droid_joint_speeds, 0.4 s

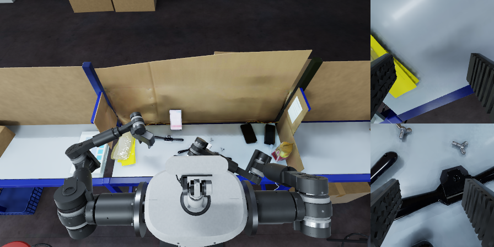R joints -59 97 29 -91 -15 117 84, 435 -118 67, 46 -39 -80, -56 -82 8, 51. L joints 27 67 -20 -101 -66 102 -41, 457 273 139, 0 0 -100, -50 -86 0, 60. Camera -171 21 1281, 56 1 -83, -1 -100 -2

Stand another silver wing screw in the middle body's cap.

[-0.10, 0.12, 1.11, 0.22, 0.01, 0.26, 0.73, 0.38, 0.00, 0.00, 0.00, 0.00, 0.00, 0.00, 0.00, 0.25]
